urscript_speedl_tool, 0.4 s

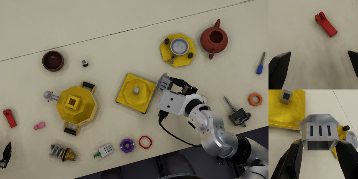R 98 763 173, -47 61 63, 35 -53 77, 44. L -386 787 21, 2 63 78, 99 11 -12, 80. Camera 833, 0 98 21, 100 0 0

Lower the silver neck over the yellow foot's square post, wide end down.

speedl(in_tool([0.066, -0.015, 0.011, 0.46, -0.39, -1.13]), a=5) # right
rq_move(255) # right
speedl(in_tool([0.000, 0.000, 0.000, 0.00, 0.00, 0.00]), a=5) # left
rq_move(0) # left
